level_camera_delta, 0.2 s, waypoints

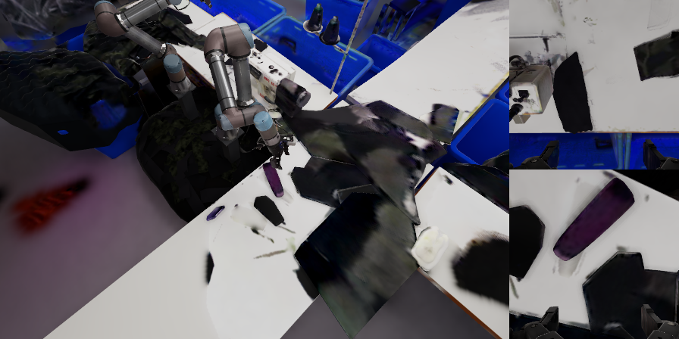R 144 1114 606, 39 90 -19, 45 -1 89, 87. L -316 929 1671, 36 87 32, -65 0 76, 88. Camera 1360, -1 89 45, 100 1 0

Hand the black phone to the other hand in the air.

R500550400500512501500
